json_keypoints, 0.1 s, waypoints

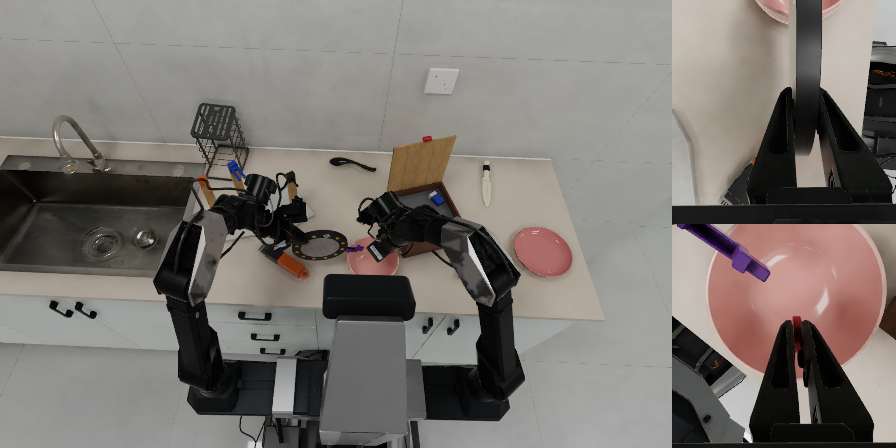R 320 -71 136, 22 25 -94, 68 -74 -3, 4. L 314 130 200, 9 -69 -71, -99 -12 0, 11. Camera -172 47 1051, 53 0 -85, 2 -100 2
{"right": {"points": [293.6, -101.3, 249.2, 312.3, -62.5, 136.5, 328.5, -80.3, 135.6]}, "left": {"points": [303.3, 213.1, 285.4, 298.3, 127.9, 199.6, 329.3, 131.8, 199.7]}}

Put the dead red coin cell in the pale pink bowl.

{"right": {"points": [287.7, -101.6, 241.1, 315.3, -68.2, 128.7, 326.4, -84.9, 128.3]}, "left": {"points": [303.6, 213.0, 285.5, 304.0, 128.7, 199.6, 323.9, 131.1, 199.6]}}
